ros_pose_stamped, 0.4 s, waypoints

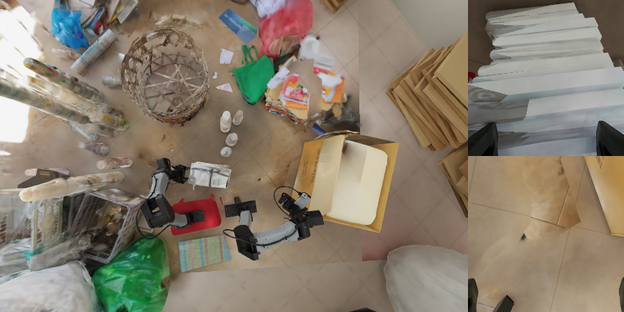R 65 -441 431, 28 -26 -92, -69 -73 -1, 98. L 282 147 203, -8 -53 -84, 93 -34 12, 67. Camera 348 -75 1300, 0 -10 -100, -14 -99 9
right_pose: {position: {x: 0.0651, y: -0.4411, z: 0.4315}, orientation: {x: 0.912, y: -0.362, z: 0.182, w: 0.069}}
right_gripper: {position: 0.0982}
left_pose: {position: {x: 0.2822, y: 0.1466, z: 0.2025}, orientation: {x: 0.796, y: 0.538, z: -0.190, w: 0.204}}
left_gripper: {position: 0.0673}

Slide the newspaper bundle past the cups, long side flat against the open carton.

right_pose: {position: {x: 0.0417, y: -0.4444, z: 0.4218}, orientation: {x: 0.902, y: -0.382, z: 0.186, w: 0.074}}
left_pose: {position: {x: 0.2512, y: 0.0742, z: 0.2178}, orientation: {x: 0.771, y: 0.533, z: -0.238, w: 0.256}}
left_gripper: {position: 0.0671}
